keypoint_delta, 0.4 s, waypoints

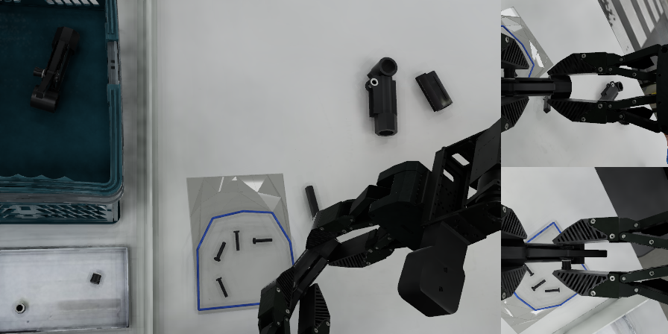R 273 735 129, -34 93 -15, -85 -24 47, 30. L 238 740 80, 28 55 79, 85 24 -47, 30. Camera 846, 23 93 28, 97 -24 0

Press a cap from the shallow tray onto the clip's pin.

R499499501473493513524507485 L499496497513504493489497507
